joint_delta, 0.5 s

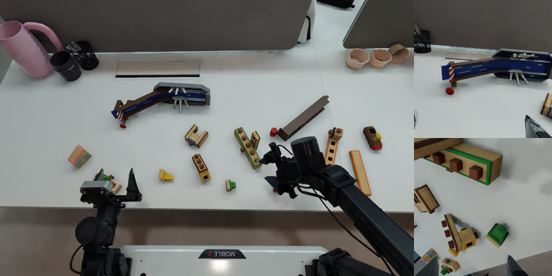R joints 22 70 48 -33 -19 84, 273 -134 125, 35 51 -78, -72 -38 -57, 56. L joints -1 1 0 1 0 -3, 250 303 164, 100 -1 -4, 0 -100 6, 88. Camera 2 7 865, 46 4 -89, 1 -100 -4

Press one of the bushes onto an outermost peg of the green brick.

R539629596418459669499
